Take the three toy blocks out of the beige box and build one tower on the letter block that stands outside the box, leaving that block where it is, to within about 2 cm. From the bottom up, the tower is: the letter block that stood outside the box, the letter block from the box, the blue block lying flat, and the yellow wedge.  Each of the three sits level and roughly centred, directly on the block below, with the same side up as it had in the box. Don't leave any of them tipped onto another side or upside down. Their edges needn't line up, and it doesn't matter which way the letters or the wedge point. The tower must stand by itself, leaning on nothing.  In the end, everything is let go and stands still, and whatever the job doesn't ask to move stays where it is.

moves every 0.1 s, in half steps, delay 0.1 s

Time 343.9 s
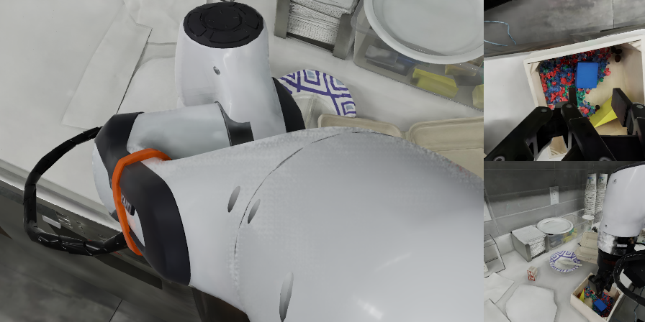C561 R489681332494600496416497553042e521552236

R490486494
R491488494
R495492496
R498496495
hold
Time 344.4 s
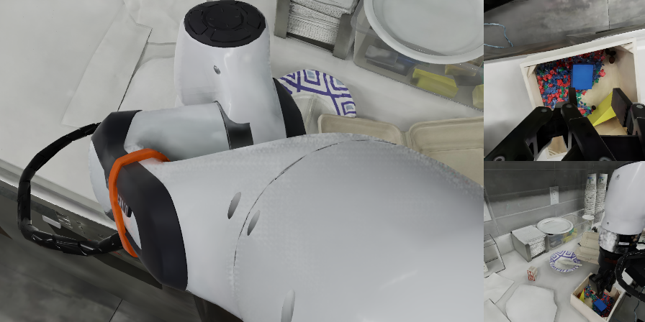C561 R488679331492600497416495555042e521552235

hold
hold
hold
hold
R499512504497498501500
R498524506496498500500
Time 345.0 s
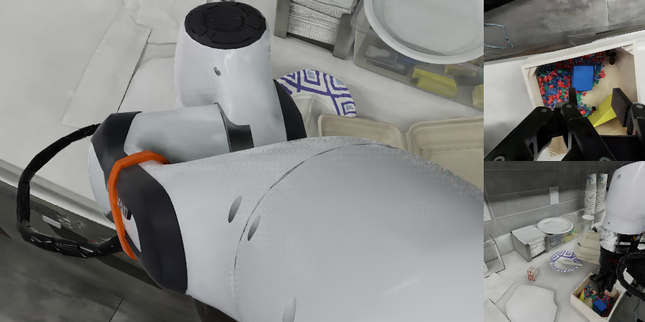C561 R488679331492600497416495554042e521552235

R500548506493500502500
R500570506491500501500
R501578509492500499500
R501580513
R500570517
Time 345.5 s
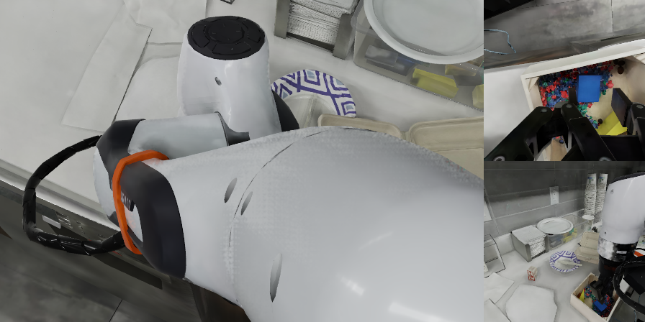C561 R488686329492599493416497554042e521553239

R502558518
R502548516
R503540514
R503530514
R503522514
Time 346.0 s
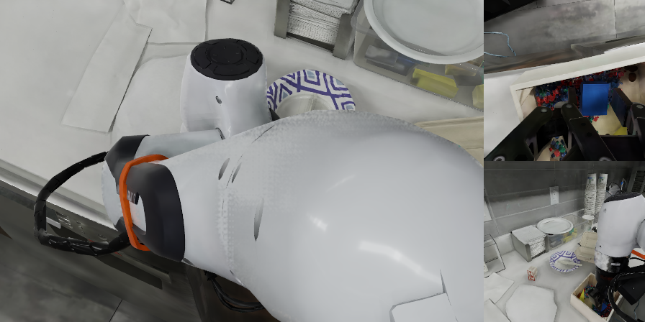C561 R488695329492599492416498555042e520555246

R504516512
R503512514
R504512512
R505510510
R503508508
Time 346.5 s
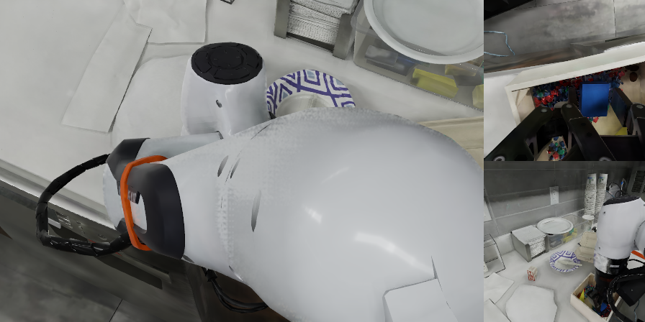C561 R487696330492599492416497555042e519555247

R503504508
R503502508
R502498507
R500498504
hold
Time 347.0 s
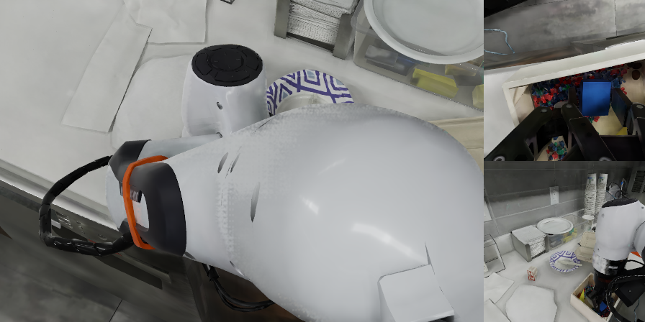C561 R488697331492599493416497554042e519555248

hold
hold
hold
R501500498500500500460
R501500498500500500460
R501500498500500500461
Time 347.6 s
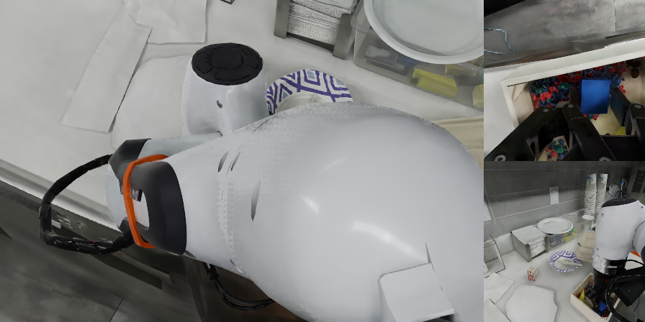C561 R488697331492599493416497554034e519555249

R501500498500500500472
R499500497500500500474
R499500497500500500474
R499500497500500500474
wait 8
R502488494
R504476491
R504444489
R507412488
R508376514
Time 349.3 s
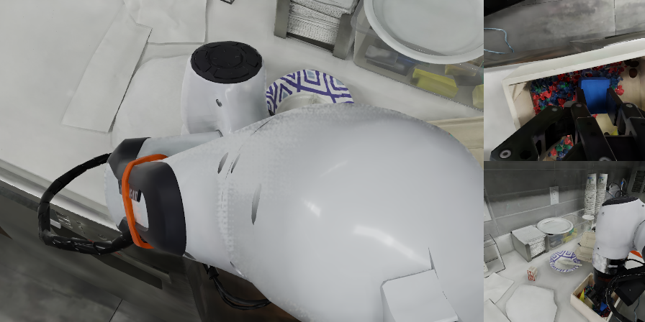C561 R488695331492599493416497554027e520555247

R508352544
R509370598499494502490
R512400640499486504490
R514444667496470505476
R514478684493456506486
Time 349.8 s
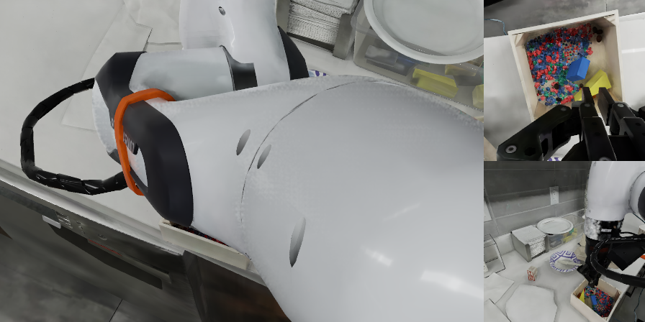C561 R489673343492600495414495551008e521554242

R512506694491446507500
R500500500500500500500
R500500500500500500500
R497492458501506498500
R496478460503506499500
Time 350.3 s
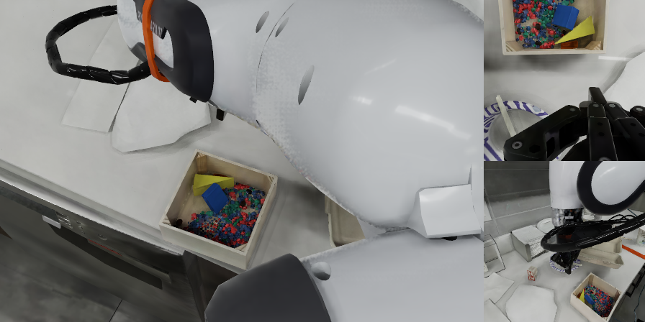C561 R491672363490599492407494536000e521560259

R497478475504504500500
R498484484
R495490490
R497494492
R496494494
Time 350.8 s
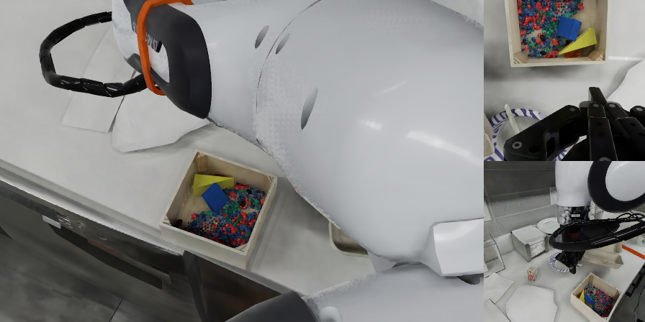C561 R491670359491599493408494538000e521558254

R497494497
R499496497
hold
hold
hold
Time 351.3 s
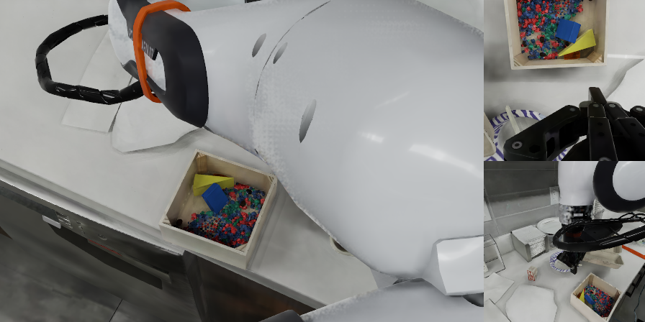C561 R491669358491599494408494539000e521557253

hold
hold
hold
hold
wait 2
R500502489501484496514
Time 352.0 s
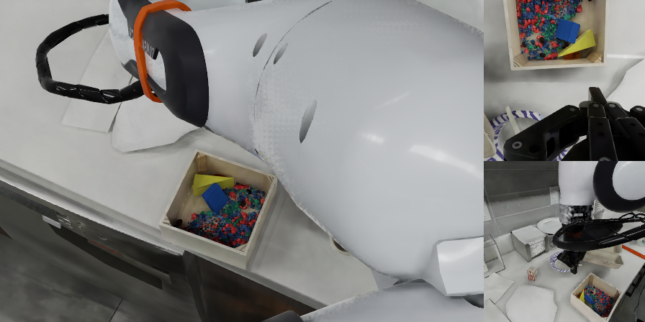C561 R491669358491599494408494539000e521557253

R499502476500470494509
R501504460501440487521
R504504446499416480512
R507504438499400476524
R508504435499394474514
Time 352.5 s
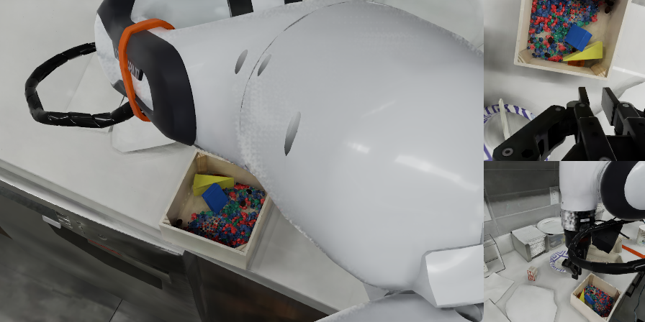C561 R489671354497600493401498511023e520557251

R510506435498390473518
R514508437498390473510
R516518442498392473506
R516528448499394474500
R514530465501420481500
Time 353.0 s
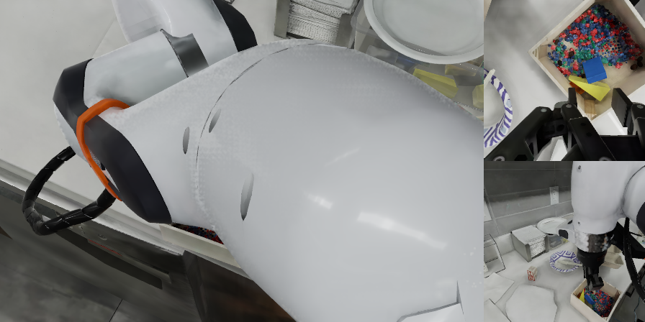C561 R488675344516599496416511447042e519555246

R511528477501446487500
R513514490503468493500
R511502500502482494500
R509494504503488497500
R509490506503492497500
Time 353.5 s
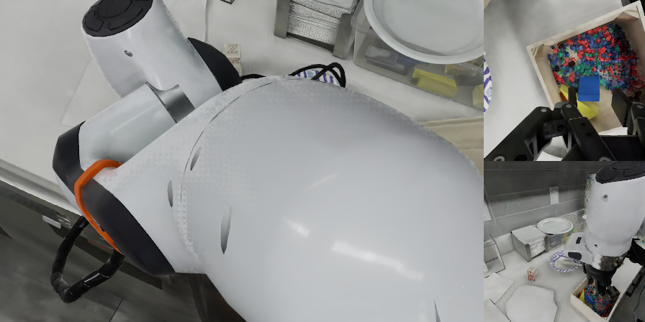C561 R489680339522598500434515426042e518554244

R509490506503494497500
R509490504503494497500
R509492504503494497500
R507496503
R504498501
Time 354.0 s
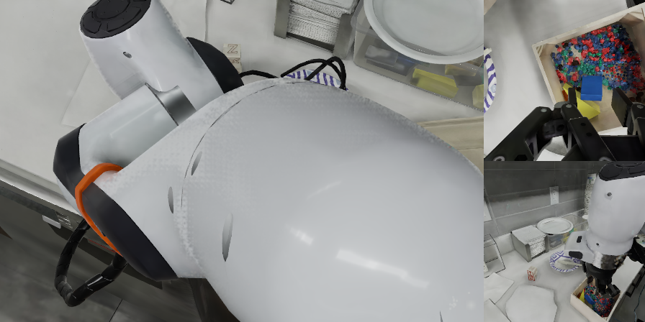C561 R489679340523597502436517425042e518554244

hold
hold
hold
R499516502
R500530504
